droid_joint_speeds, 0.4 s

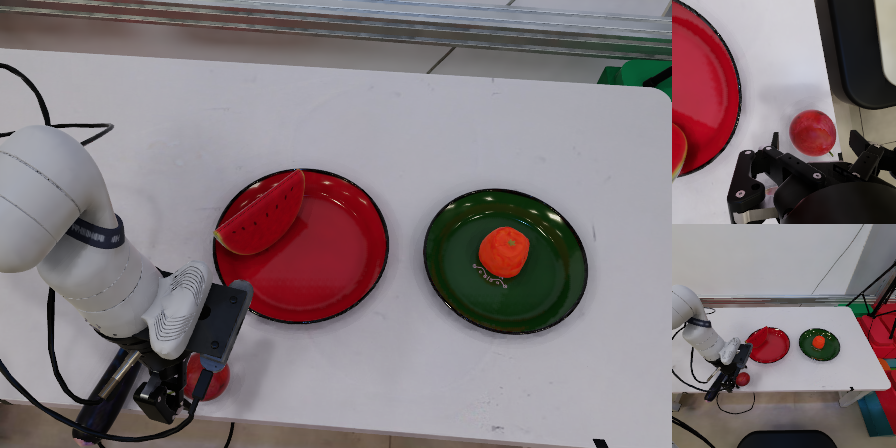R joints -123 -43 -8 -134 -51 -82 13, 268 85 48, 5 -14 -99, -94 -33 0, 89. Camera 178 -181 801, 41 29 -87, 58 -82 0

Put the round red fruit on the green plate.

[-0.07, -0.01, -0.03, -0.07, -0.10, 0.07, 0.05, 0.46]
